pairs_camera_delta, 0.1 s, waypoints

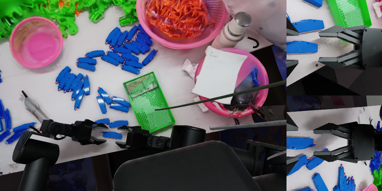R -93 167 825, -82 -1 57, 14 -97 19, 46. L -164 160 828, 70 23 67, -13 97 -20, 42. Camera 886, 0 -19 -98

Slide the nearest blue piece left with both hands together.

R: position x=-4 y=+0 z=-1 rotation rx=+0.0 ry=-0.1 rz=+0.0 grip=-2 | L: position x=+1 y=+0 z=+4 rotation rx=+0.5 ry=-0.1 rz=-0.3 grip=-1
